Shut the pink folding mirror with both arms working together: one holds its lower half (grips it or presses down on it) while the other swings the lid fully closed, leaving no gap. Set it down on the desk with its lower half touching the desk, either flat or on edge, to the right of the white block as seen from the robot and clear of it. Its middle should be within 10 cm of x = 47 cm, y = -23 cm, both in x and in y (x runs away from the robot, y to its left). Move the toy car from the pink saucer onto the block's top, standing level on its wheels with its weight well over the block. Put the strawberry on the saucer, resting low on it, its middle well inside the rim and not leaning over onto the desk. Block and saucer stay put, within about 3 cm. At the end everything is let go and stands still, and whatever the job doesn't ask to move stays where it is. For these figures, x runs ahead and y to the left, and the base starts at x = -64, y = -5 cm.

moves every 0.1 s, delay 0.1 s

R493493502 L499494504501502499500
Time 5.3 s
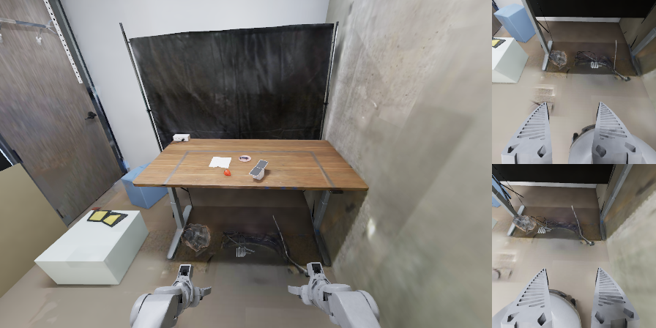C530 R564711347500588548600500501119e555606230 L447714348497585552600502503119e439606229 E500530

R486487503 L498489507502504499500
R473475506501502500500 L495478513504508498500
R464466508501503500500 L494471517505511497500
R455460509501503501500 L490465521506513497500
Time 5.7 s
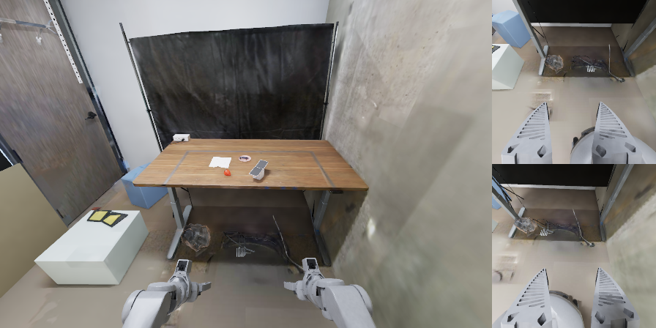C530 R557704349501587549600499499119e551605229 L447707352504583556600499494119e434605229 E500530

R455458509 L488461523507514497500
R455456511501503500500 L487458526508515497500
R456456511502503500500 L487456529509515497500
R454457511502503501500e472487507 L488456529509515497500
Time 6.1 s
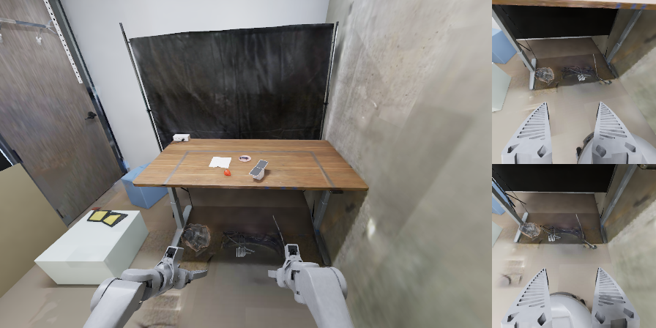C530 R540688352503587550600499496119e538601231 L444692361520577561597495474119e419599231 E500530

R455457511501503501500e473486509 L488457528508515497500
R455456511501503501500 L488457528508515497500
R452456511502502501500 L487457529509515497500
R451458508504501501500 L487457529509515497500
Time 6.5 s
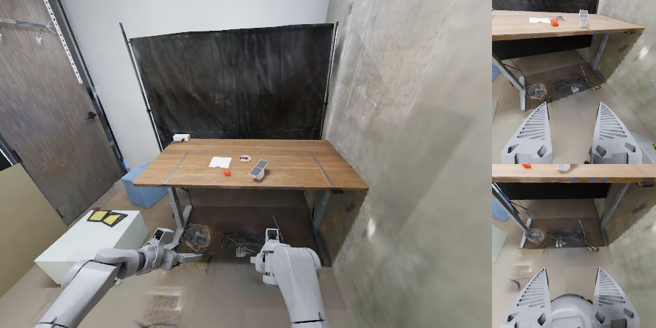C530 R522671356505586551600499492119e527595233 L442676371538568563588494454119e406591238 E500530

R450461504506500501500 L487456529508515497500
R451465500514496501500 L487454530508514497500
R449469497521491501500 L488454530509514496500
R452477488524489500500e552522453 L490457528509514496500
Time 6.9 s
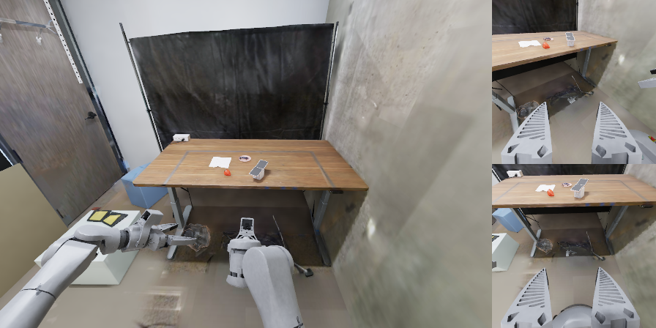C530 R500654358501577564600502496119e526594227 L438659381554559560576495435119e399583249 E500530

R454480485526488500500e557520461 L489458528508514497500
R461484486524489500500 L491462525507511497500
R465487487521490500500 L491465524507509498500
R474491491515492500500 L494475517505506498500e497478529
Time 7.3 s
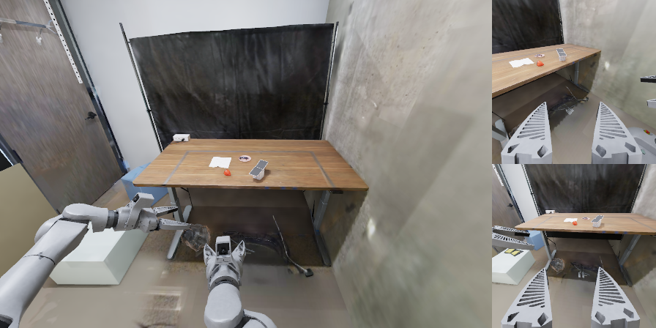C530 R481645353488551585599502513119e543600214 L436645390567551554563499422119e397576263 E500530

R482494494510495500500 L495481514503504499500e496479523
R492496499506498499500 L493488508
R497498501 L497492505
R500498502 L500498501
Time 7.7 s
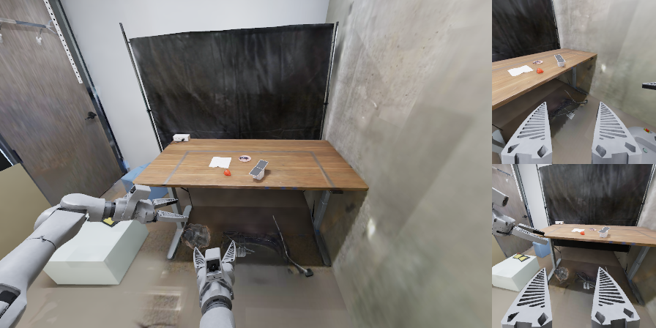C530 R474643350482540590598500519119e549601212 L434640394570549552559501419119e396570271 E500530

R500498501
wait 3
B503504496
B507507492
B510511489
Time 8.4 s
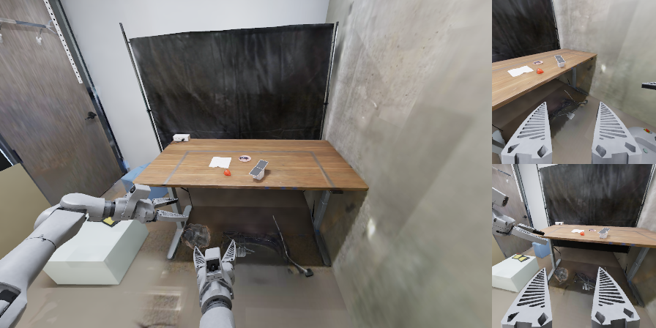C530 R474643351483540590598500519119e549601213 L435640394571548552559501419119e396570272 E500530

B513514488
B515516487
B515516487
B515516487
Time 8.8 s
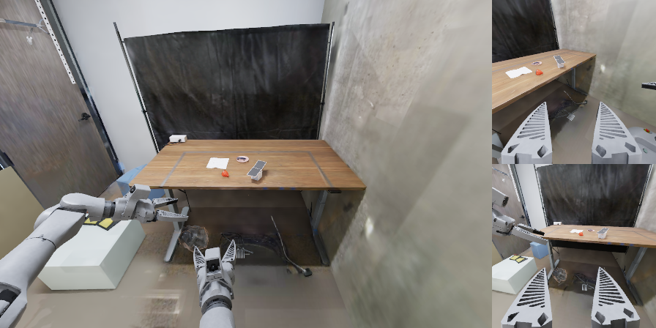C531 R471644352483539590598500519119e545603214 L431641395571548552559501419119e392572273 E500530

B515516486
B515516486
B516517486
B516517487
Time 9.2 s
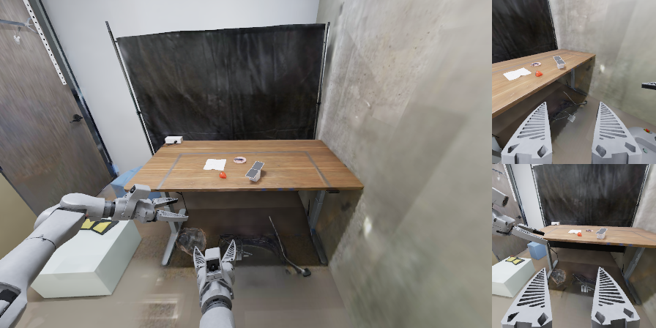C531 R477645353482539590598500519119e552604215 L437642396570548552559501419119e399573273 E500530

B516517487
B516517487
B516516487
B515516487
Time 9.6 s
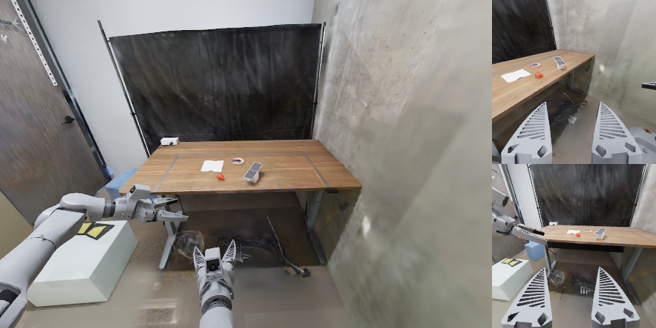C530 R471645354483539590598500519119e545604216 L431642398571548552559501419119e392572275 E500530

B515516487
B515516487
B515517486
B515517486
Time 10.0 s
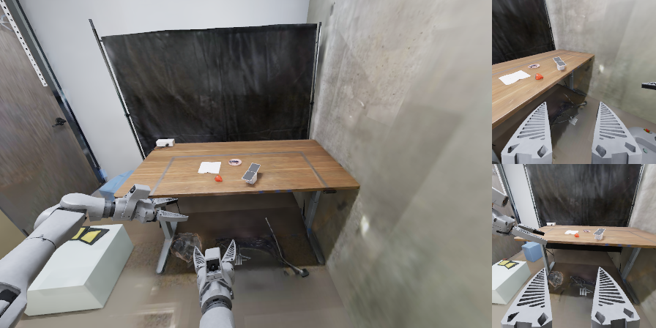C531 R472647352483539590598500519119e547606214 L433644395571548552559501419119e394575273 E500530

B516517486
B516517487
B516516487
B516516487
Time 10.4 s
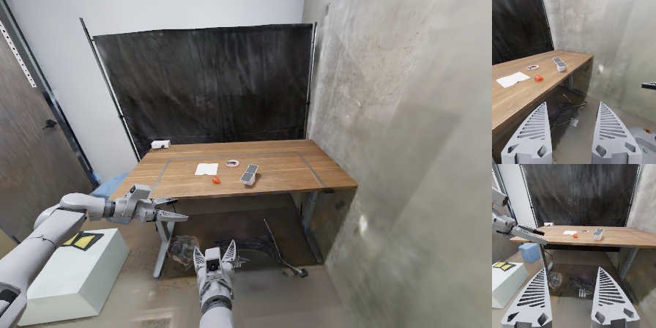C531 R471647353482539590598500520119e547605215 L431644396570548552560501420119e394574272 E500530

B515516486
B515517487
B515517487
B515517487
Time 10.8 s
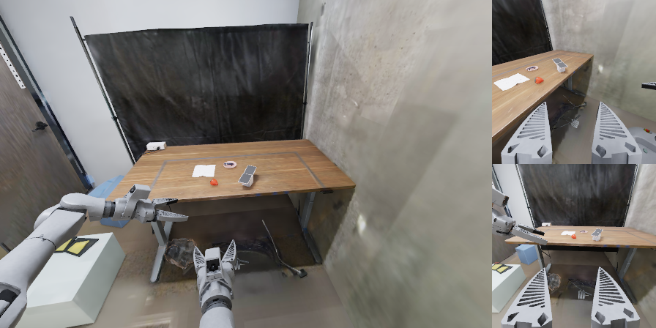C530 R471644356483539590598500518119e544602217 L431641400571548551558501419119e391571277 E500530

B515517486
B515517486
B515516486
B516516487
